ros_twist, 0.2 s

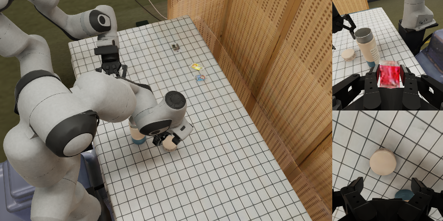R 401 -90 95, -4 15 -99, -88 -47 -3, 85. L 259 165 183, -17 -80 -57, -96 27 -11, 37. Camera 198 -645 1218, 18 51 -84, 94 -34 0

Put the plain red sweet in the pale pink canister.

right_twist: {linear: {x: 0.042, y: -0.006, z: -0.045}, angular: {x: -0.38, y: -0.12, z: 0.15}}
right_gripper: {position: 0.085}
left_twist: {linear: {x: 0.027, y: -0.117, z: 0.061}, angular: {x: -0.32, y: 0.11, z: 0.13}}
left_gripper: {position: 0.000}
